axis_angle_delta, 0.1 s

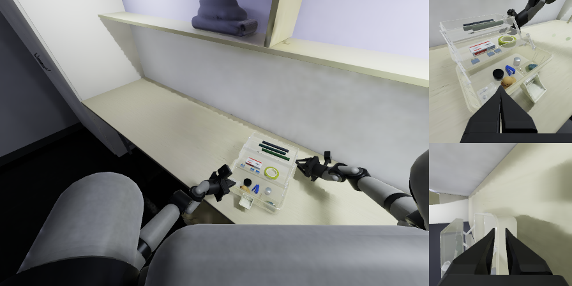R 553 -338 59, 76 44 -48, -27 -46 -85, 19. L 428 -18 76, 36 -84 -40, -92 -39 -3, 0. Base. Camera 62 58 683, 71 1 -71, 1 -100 0

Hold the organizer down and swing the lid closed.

right position: 0.1 0.0 1.4; rotation: -0.56 -0.83 0.07 6.5; gripper: 0.0
left position: -1.2 0.6 -1.7; rotation: 0.51 0.86 0.00 1.8
base: 0.0 0.0 0.0
